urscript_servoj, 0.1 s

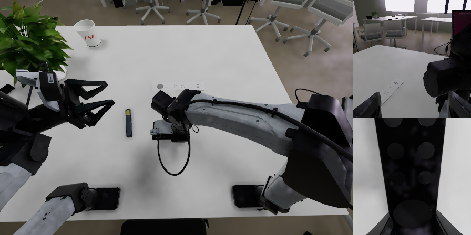R joints 52 112 81 -56 -1 -39, 227 -12 45, 2 5 -100, 100 2 2, 35. L joints 6 52 30 21 69 0, 260 182 291, 47 -88 -1, -88 -47 1, 64. Camera 55 -2 567, 44 -1 -90, -2 -100 0
servoj([0.9095, 1.9633, 1.4163, -0.9704, -0.0148, -0.6812]) # right
rq_move(165) # right
servoj([0.1122, 0.9136, 0.5298, 0.3748, 1.1966, -0.0035]) # left
rq_move(89) # left

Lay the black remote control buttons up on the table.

servoj([0.9050, 2.0066, 1.3649, -0.9404, 0.0026, -0.6673]) # right
rq_move(255) # right
rq_move(88) # left
